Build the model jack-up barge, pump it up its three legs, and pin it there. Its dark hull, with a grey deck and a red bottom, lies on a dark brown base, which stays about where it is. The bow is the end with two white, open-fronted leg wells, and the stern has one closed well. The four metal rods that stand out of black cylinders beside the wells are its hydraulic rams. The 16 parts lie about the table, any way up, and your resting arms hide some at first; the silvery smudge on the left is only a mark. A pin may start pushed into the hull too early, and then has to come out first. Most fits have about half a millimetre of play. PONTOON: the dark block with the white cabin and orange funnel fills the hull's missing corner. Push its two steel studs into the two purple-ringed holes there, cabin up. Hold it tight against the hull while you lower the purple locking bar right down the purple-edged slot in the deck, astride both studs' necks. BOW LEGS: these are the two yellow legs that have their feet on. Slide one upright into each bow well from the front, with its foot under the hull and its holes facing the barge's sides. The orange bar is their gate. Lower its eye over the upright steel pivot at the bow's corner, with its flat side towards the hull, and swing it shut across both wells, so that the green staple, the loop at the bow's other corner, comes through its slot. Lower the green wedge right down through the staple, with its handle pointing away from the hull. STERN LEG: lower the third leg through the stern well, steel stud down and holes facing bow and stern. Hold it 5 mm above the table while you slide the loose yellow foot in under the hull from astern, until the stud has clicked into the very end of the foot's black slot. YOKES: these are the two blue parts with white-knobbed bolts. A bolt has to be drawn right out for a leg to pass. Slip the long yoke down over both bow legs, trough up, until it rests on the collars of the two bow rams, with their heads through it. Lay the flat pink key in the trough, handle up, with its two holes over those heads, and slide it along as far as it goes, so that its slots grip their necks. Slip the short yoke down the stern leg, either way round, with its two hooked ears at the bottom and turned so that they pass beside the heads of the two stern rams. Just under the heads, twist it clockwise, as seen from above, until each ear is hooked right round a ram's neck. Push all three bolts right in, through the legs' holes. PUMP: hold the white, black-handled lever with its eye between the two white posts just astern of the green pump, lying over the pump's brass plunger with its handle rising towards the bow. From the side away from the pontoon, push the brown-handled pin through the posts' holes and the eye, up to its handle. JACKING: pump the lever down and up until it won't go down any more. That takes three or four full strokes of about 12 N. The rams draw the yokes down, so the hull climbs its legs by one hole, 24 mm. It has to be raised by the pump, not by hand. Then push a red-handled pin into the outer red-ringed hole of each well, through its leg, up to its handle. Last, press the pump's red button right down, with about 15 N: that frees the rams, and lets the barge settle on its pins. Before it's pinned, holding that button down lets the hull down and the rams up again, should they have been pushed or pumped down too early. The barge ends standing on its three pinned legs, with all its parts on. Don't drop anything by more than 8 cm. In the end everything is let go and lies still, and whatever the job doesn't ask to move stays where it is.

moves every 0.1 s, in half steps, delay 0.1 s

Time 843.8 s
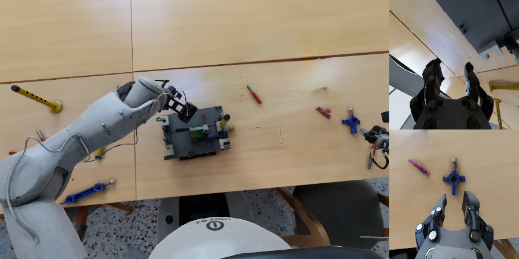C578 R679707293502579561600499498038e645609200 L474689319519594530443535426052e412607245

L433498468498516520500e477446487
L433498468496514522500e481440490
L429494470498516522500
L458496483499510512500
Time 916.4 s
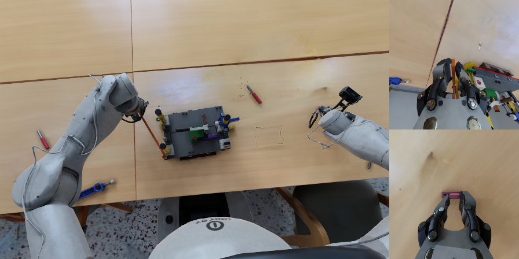C578 R650719318542578546575499433023e631607239 L443707311500600502584499554008e412624240

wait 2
L498502500
L498502498500500502493
L498504498
L498504498
L498504498
L498504498
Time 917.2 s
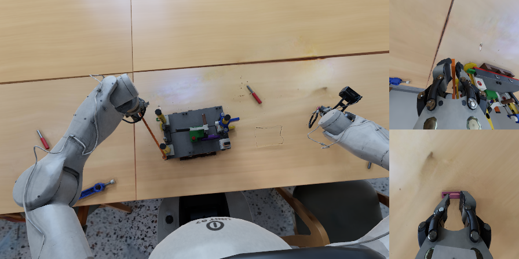C578 R650719318542578546575499433023e631607239 L443708311499600502584500554008e412624240

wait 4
L500502500
L500504502500500502493
L498504502
L498504500
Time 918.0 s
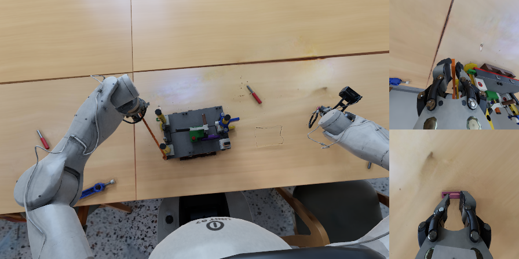C578 R650719318542578546575499433023e631607239 L443709311499600501584500554008e412625240

L498504502
L498504502
L498508502
L498510502
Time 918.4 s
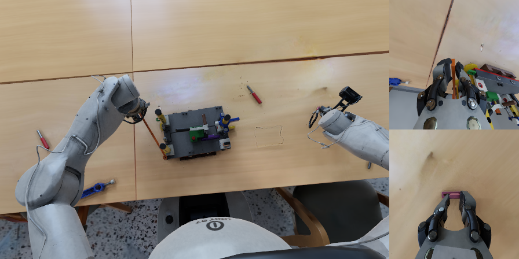C578 R650719318542578546575499433023e631607239 L443709311499600501584501554008e413625240

L498510502
L498510502
L498512502
L498512502
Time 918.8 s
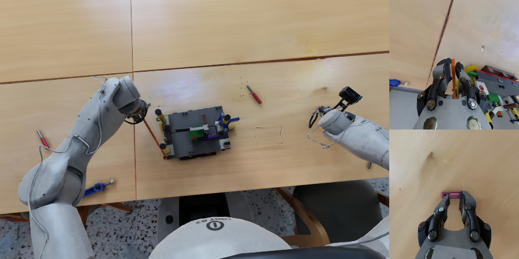C578 R650719318542578546575499433023e631607239 L443712311499600501584501554008e413626240

L500500500
L500500500
hold
hold
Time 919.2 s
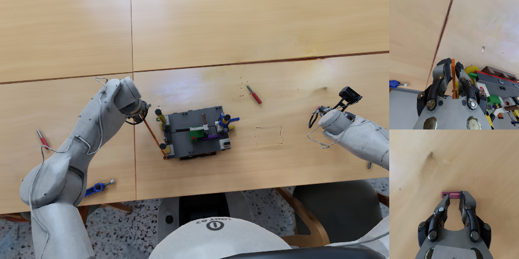C578 R650719318542578546575499433023e631607239 L443712311498600501584501554008e414627240

hold
L500502500
L500504500
L500506500
L500508500
L500508500
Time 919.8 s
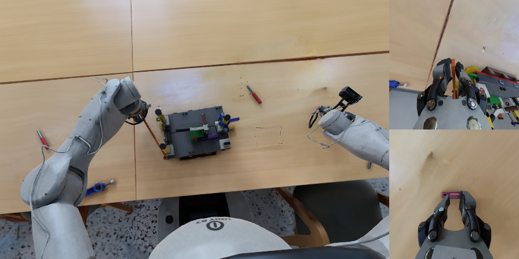C578 R650719318542578546575499433023e631607239 L443713311498600501584501554008e414627240

L500508500
L502506502
L502506502
L500506500
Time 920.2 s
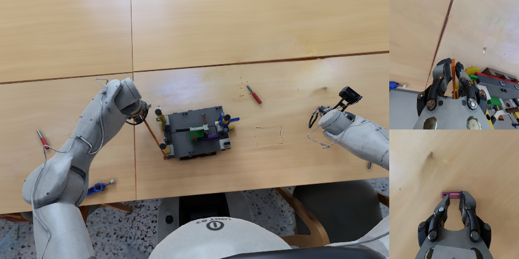C578 R650719318542578546575499433023e631607239 L443714311499600501584501554008e414627240

L500500500
L500500500
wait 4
L500500500502500500493
hold
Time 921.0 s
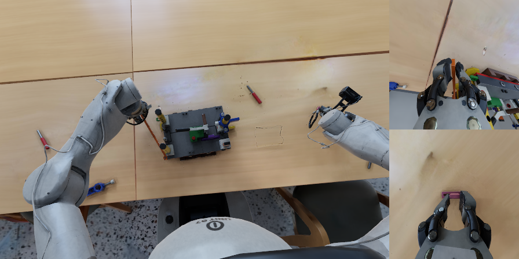C578 R650719318542578546575499433023e631607239 L443715311498600502584501554008e414628240

L500502500
L502502500502502500493
L506502503
L508504503500504500493
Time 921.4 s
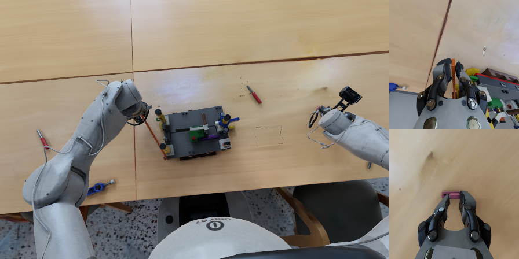C578 R650719318542578546575499433023e631607239 L443715311498600503585500553008e414628240

L509504505500506500493
L511502505500506500493
L511500505500506500493
L511500505498506500493
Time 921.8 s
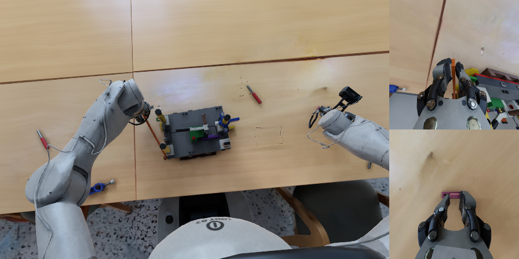C578 R650719318542578546575499433023e631607239 L445716312498600503586500551008e416628241

L511498505498508500493
L513498506500508500493
L510498503
L508500503500504500493
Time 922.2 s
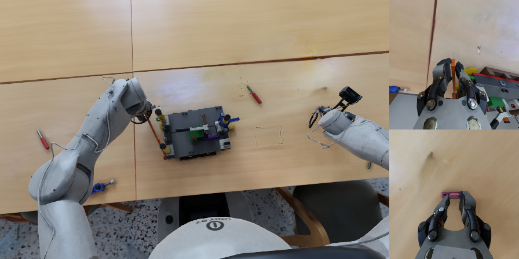C578 R650719318542578546575499433023e631607239 L447716313498600503588500547008e417628242

L512500503500506500493
L513500506500506500493
L508500503
L508498503498504500493
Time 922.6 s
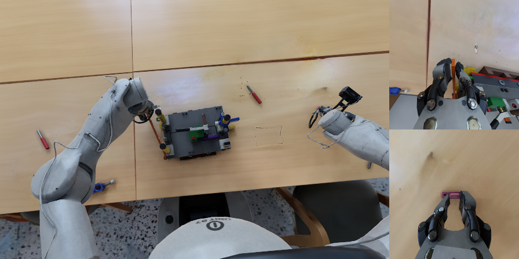C578 R650719318542578546575499433023e631607239 L448716313499600503590500544008e419628243

L512498503498506500493
L513498506500508500493
L510500503
L508500503500504500493
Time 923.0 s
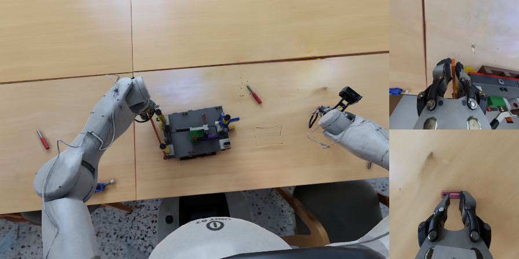C578 R650719318542578546575499433023e631607239 L450716314499600503591500541008e420628244

L510500503498506500493
L513498506498508500493
L508498503
hold
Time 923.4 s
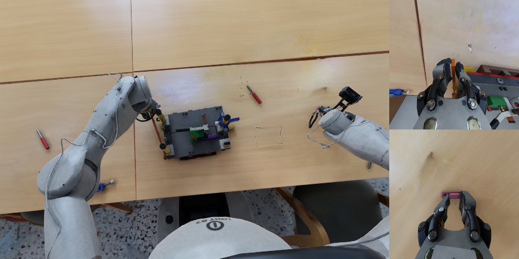C578 R650719318542578546575499433023e631607239 L452716315499600503593500537008e422627245

hold
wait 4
L506500503
L510500503502504500493
L514498504502506500493
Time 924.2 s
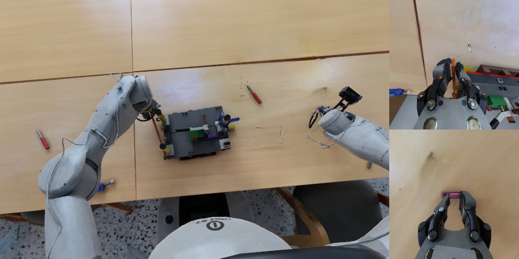C578 R650719318542578546575499433023e631607239 L452716315499600502593500536008e422627245

L514498504500506500493
L512500503
L508500503500504500493
L508500503
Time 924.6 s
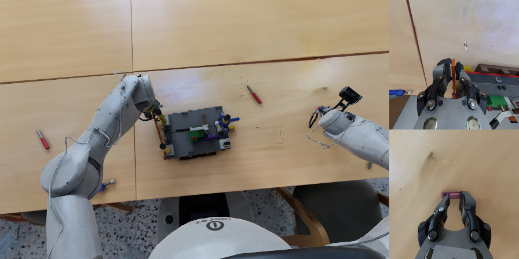C578 R650719318542578546575499433023e631607239 L454716315499600503594500533008e424627246

L506500501
L506500501500502500493
L506500503
L508500503500504500493
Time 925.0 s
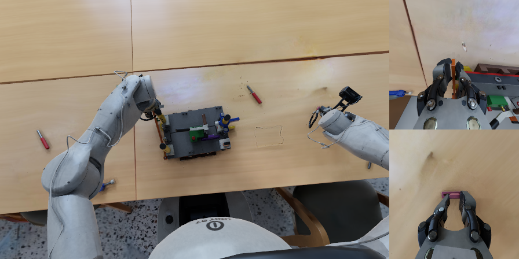C578 R650719318542578546575499433023e631607239 L455716316499600503595500531008e424627246

L508500503
L500500500
L500500500
hold
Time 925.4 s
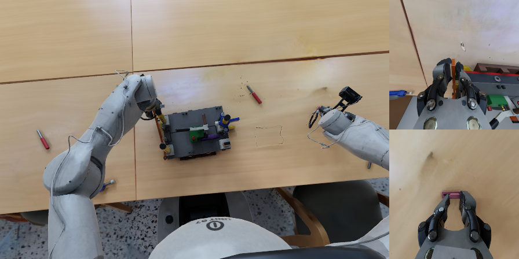C578 R650719318542578546575499433023e631607239 L456716316499600503595501530008e425627247

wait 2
L502500500
L506500503500502500493
L508502503
L510502503500504500493
L500500500500500500493
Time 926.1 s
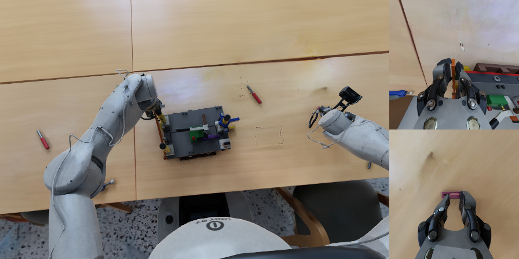C578 R650719318542578546575499433023e631607239 L456716316499600502596501529008e426627247

L500500500
hold
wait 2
L500500500500500500514
L500500500500500500509
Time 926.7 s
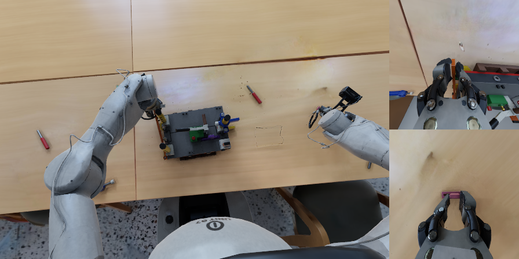C578 R650719318542578546575499433023e631607239 L456716316499600502596501529009e426627247

L500500500500500500507
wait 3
L506500501500502500500
L510500501500506500500
L514500504500508500500
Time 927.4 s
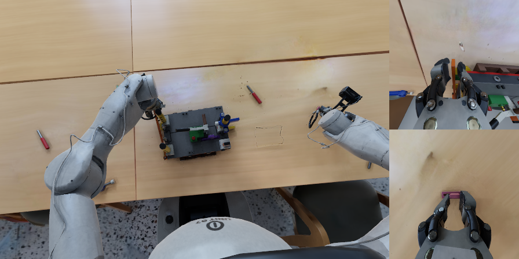C578 R650719318542578546575499433023e631607239 L457716316499600502596501528017e426627247

L512500503500506500500
L512498503500506500500
L514498504500506500500
L512498503
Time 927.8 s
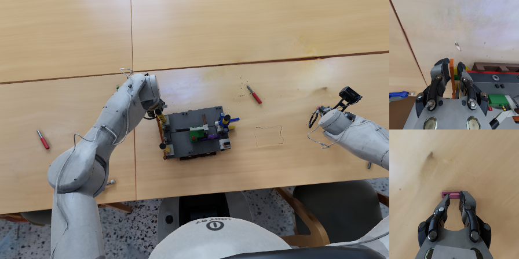C578 R650719318542578546575499433023e631607239 L459716317499600502597501524017e428627248

L510498503500506500500
L510498503500508500500
L512498503500506500500
L514498502500506500500
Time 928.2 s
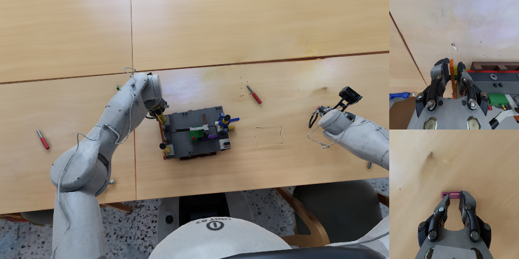C578 R650719318542578546575499433023e631607239 L461716317499600502598501520017e429627248

L514498502500506500500
L510498501500506500500
L508500503
L508500503500504500500
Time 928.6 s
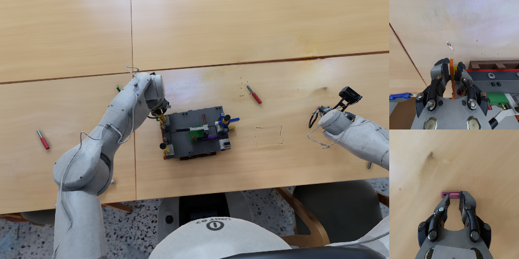C578 R650719318542578546575499433023e631607239 L463716317499600502599501517017e431626249

L510498501
L508498501500506500500
L508498501
L508498501
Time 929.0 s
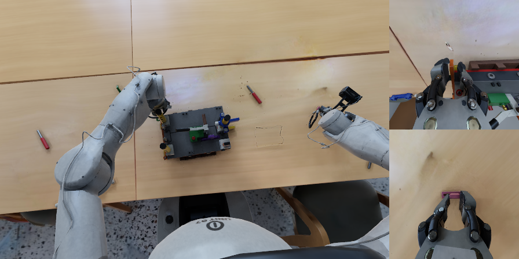C578 R650719318542578546575499433023e631607239 L463716317499600502599501515017e432626249

L508498501
L508498501
L506498501
L506498501
L506498501
L506498501
L506498501
L506498501
L498498500500500500509
L492498499500500500509
L487472505500500500506
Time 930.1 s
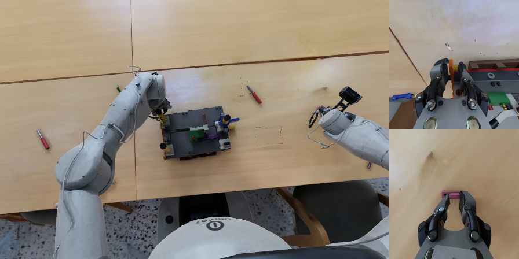C578 R650719318542578546575499433023e631607239 L464716317499600502599501514022e431626249

L481446512
L458444517504508500500
L436458515508516499500
L428472510508516501500
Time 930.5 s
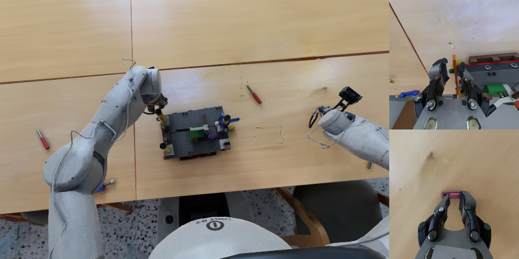C578 R650719318542578546575499433023e631607239 L460707319500600504600500508025e427622249

L441482507508524505500
L451488505507532507500
L457492503505534507500
L464494502505534507500
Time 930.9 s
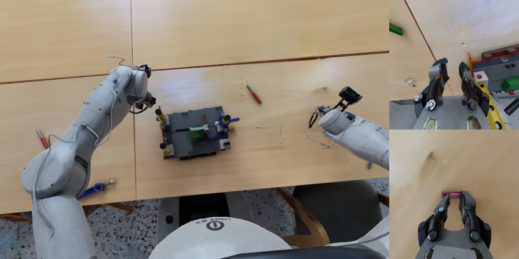C578 R650719318542578546575499433023e631607239 L450704320499600509599502488025e419619247

L468496502507534509500
L466498500507534509500e475478491
L466498498505536509509e477478491
L462498500505536509509
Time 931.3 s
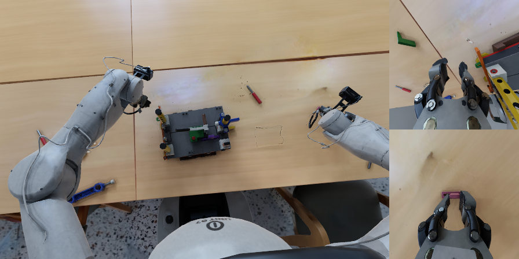C578 R650719318542578546575499433023e631607239 L444703320497599514592508462027e414616245

L466498500505534509506
L466498500505534509500
L468498502507534507500
L466500502507534507500
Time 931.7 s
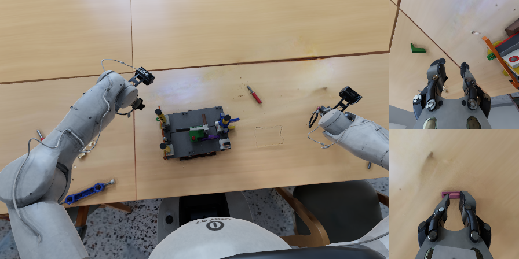C578 R650719318542578546575499433023e631607239 L439703321497598519578514439034e411613243

L468500500505534509500
L470500503505534509500
L471498505505534511500
L469500505504532515500
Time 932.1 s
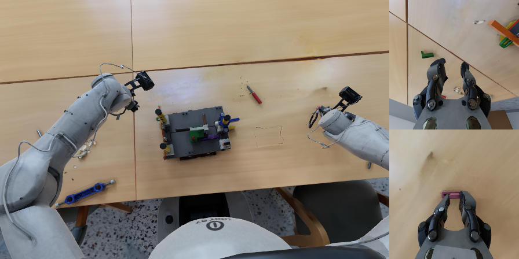C578 R650719318542578546575499433023e631607239 L434703322497597524558521422034e407612241

L473500507506532515500
L475500507506532515500e487502489
L475500505506532515500e489504489
L479504506504532515500
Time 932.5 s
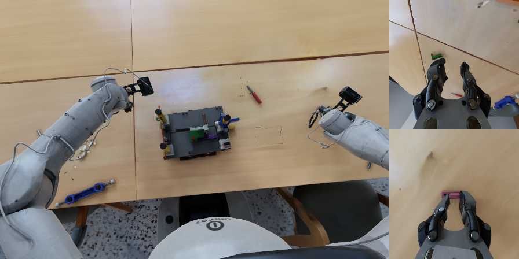C578 R650719318542578546575499433023e631607239 L429702324493595529534530411034e406610240

L477506506504532515500
L477502507506532515500
L477502507506532517500
L477502509506532517500
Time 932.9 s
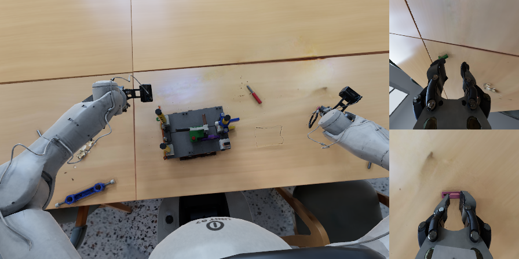C578 R650719318542578546575499433023e631607239 L426703326491593535508536407034e404610239

L479502510504532515500
L477504507504532515500
L477504509506532515500
L477504509506532517500
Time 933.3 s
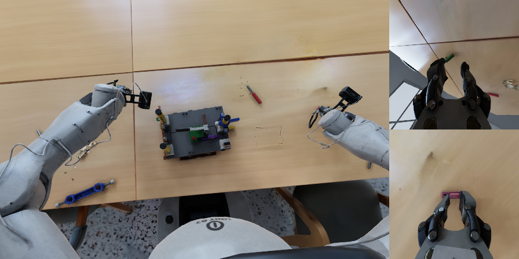C578 R650719318542578546575499433023e631607239 L423703328490590542480539410034e404608238

L479504512504528521500
L481506512502526522500
L484508514501526526500
L482508514501524528500
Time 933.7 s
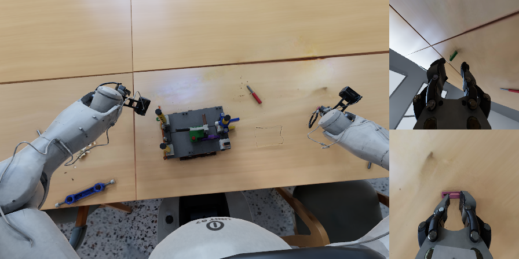C578 R650719318542578546575499433023e631607239 L420704331486588546456536418034e405607240

L485508512499524528500
L484508514499524528500
L484510516501524530500
L486510515501524530500
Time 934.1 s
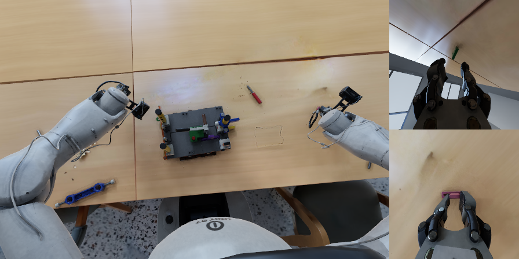C578 R650719318542578546575499433023e631607239 L417706334477584550435525428034e409606243

L491506507500514516500
L491506509498512514500
L489504513500514518500
L491506511500514518500
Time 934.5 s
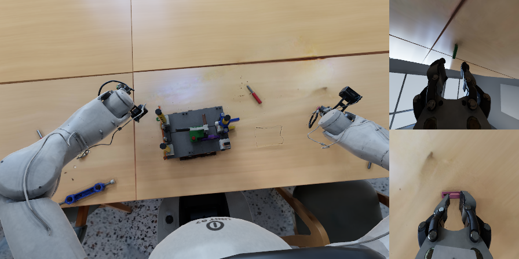C578 R650719318542578546575499433023e631607239 L416707337472580552424514437034e413606246

L491506509500514516500
L491506509500514516500
L491506509500514516500
L491506507500512514500
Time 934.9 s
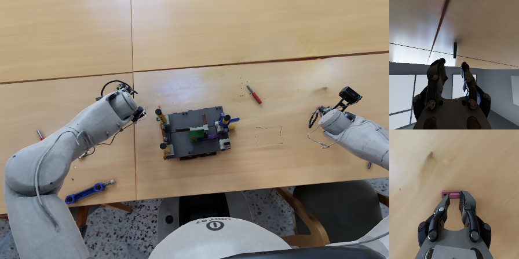C578 R650719318542578546575499433023e631607239 L415708339468577555417505445034e416607248

L494504501499506506500
L496502500
hold
L496500502
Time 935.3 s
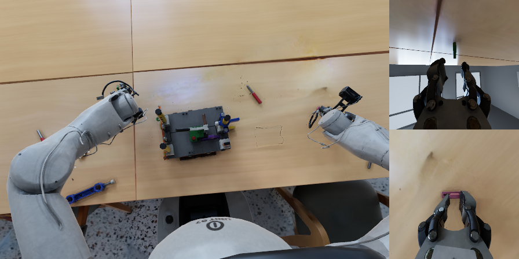C578 R650719318542578546575499433023e631607239 L414708339467576556414501448034e417607248

L496500502
hold
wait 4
L496504500
L496510502
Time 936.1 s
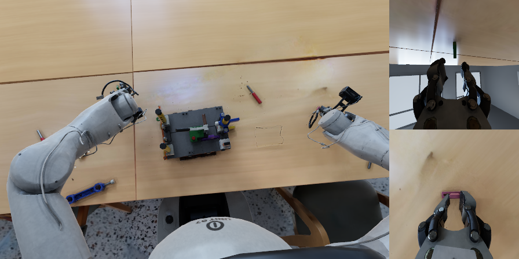C578 R650719318542578546575499433023e631607239 L414708340467575557414501448034e417607248

L496514500
L500510500
L500510500
L500510502
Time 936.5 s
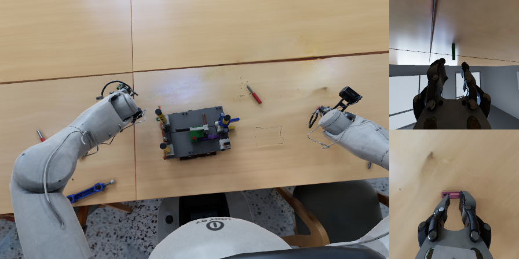C578 R650719318542578546575499433023e631607239 L413710340467575557415501448034e418609248

L500514502
L500510500
L500510500
L498510502
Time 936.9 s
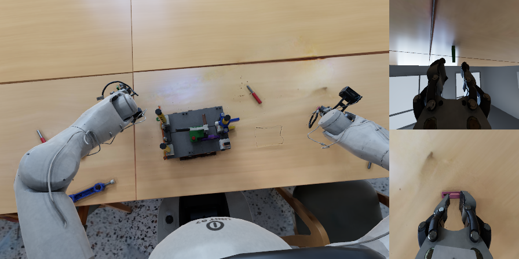C578 R650719318542578546575499433023e631607239 L413712341467575557415501448034e419610249

L498512502502500500500
L500510500
L502510500
L502510502
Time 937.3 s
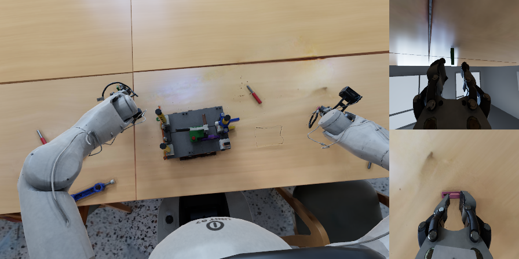C578 R650719318542578546575499433023e631607239 L412714341466575557415501448034e419612249

L500512502
L500510500
L500510502
L500510502
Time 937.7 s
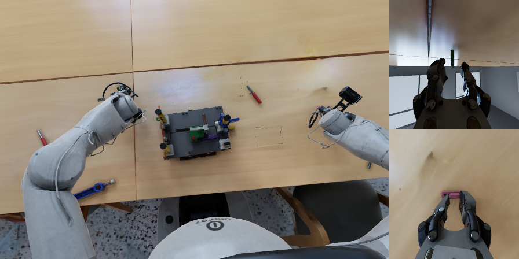C578 R650719318542578546575499433023e631607239 L412715341466575557415502448034e420613249

L500512502
L500510500
L500510500
L500512502
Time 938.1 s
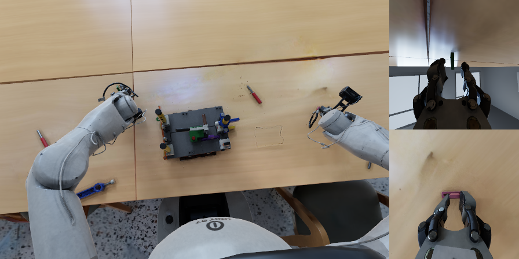C578 R650719318542578546575499433023e631607239 L411717342466575557415502448034e421615249

L502514502
L502514500
L500512500
L500512502
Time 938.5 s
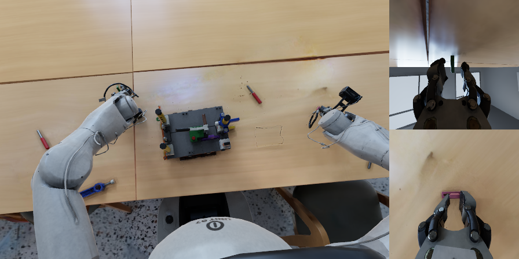C578 R650719318542578546575499433023e631607239 L411719342466575557415502448034e423617249

L500508502
L502506500
hold
L502502498
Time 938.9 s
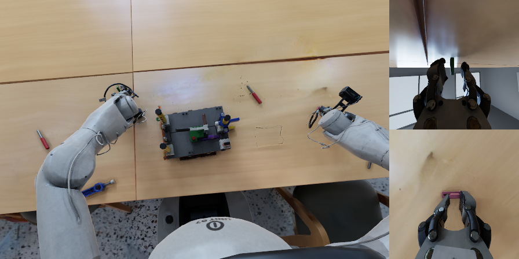C578 R650719318542578546575499433023e631607239 L411720343466575557415502448034e424618249

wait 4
L504500498500498502500
L506502499498496502500
L508502499498496500467
L504502498500498498467
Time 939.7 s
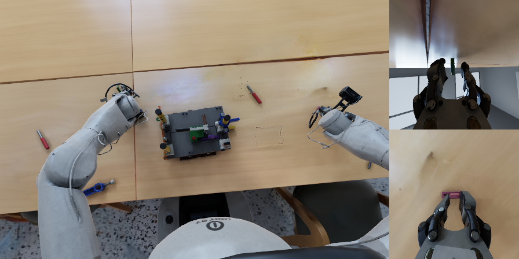C578 R650719318542578546575499433023e631607239 L411720342465575556415500447028e424618249

L502500498500500500479
L500502498500500500493
L500502498500500500493
L500500500500500500493
